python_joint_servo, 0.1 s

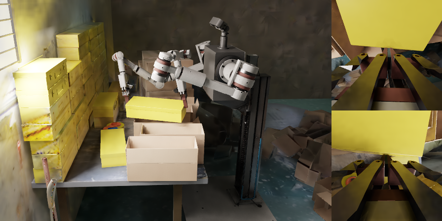R joints 161 -90 -98 -55 36 128 -139, 562 -144 273, -13 33 -93, 30 91 28, 0. L joints -20 94 0 -110 -119 74 -93, 211 -3 298, -21 -6 -98, -28 -95 12, 0. Camera 524 1775 922, -10 -93 -34, -99 11 0
right.servo_j([2.814, -1.577, -1.717, -0.968, 0.624, 2.237, -2.423])
right.gripper.move(0.000)
left.servo_j([-0.353, 1.638, 0.006, -1.913, -2.073, 1.294, -1.625])
left.gripper.move(0.000)

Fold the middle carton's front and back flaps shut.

right.servo_j([2.802, -1.606, -1.747, -1.008, 0.655, 2.293, -2.478])
left.servo_j([-0.389, 1.718, -0.003, -1.929, -2.067, 1.209, -1.833])
